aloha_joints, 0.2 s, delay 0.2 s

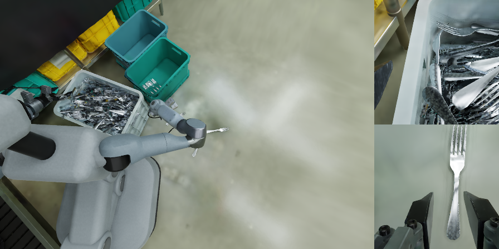R joints -21 29 -55 101 134 15 60, 370 -351 134, 20 -21 -96, -75 -66 -1, 29. L joints 105 -46 -57 -126 -45 36 7, 415 339 374, 78 -20 -60, -24 -97 1, 101. Camera -36 -482 1365, 25 1 -97, 5 -100 0
[1.831, -0.807, -0.992, -2.192, -0.793, 0.634, 0.125, 1.00, -0.367, 0.504, -0.968, 1.762, 2.344, 0.265, 1.041, 0.29]

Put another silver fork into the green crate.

[1.831, -0.807, -0.992, -2.192, -0.793, 0.634, 0.125, 1.00, -0.496, 0.606, -0.920, 1.575, 2.331, 0.281, 0.953, 0.29]
